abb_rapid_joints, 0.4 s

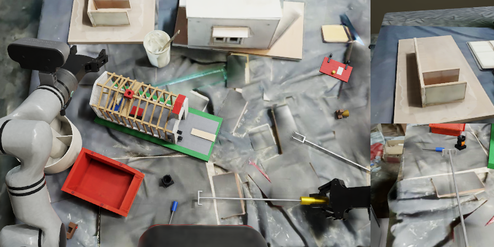R joints -2 79 -79 -74 -84 -102 74, 193 -297 49, 2 68 -74, 100 -3 0, 18. L joints -29 -121 67 108 164 78 -174, 518 235 162, 81 -11 -58, -15 -99 -1, 64. Camera 108 2 853, 32 1 -95, 0 -100 -1
T_ROB_R: MoveAbsJ [-1.6,79.1,-79.4,-74.3,-84.1,-101.6,74.3], vmax, fine, tool0;
T_ROB_R: g_MoveTo 17.7;
T_ROB_L: MoveAbsJ [-29.0,-121.3,66.7,107.9,163.6,78.2,-174.0], vmax, fine, tool0;
T_ROB_L: g_MoveTo 64.2;

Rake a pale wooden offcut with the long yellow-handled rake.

T_ROB_R: MoveAbsJ [-1.6,79.8,-80.6,-71.5,-85.4,-101.6,70.1], vmax, fine, tool0;
T_ROB_R: g_MoveTo 0.0;
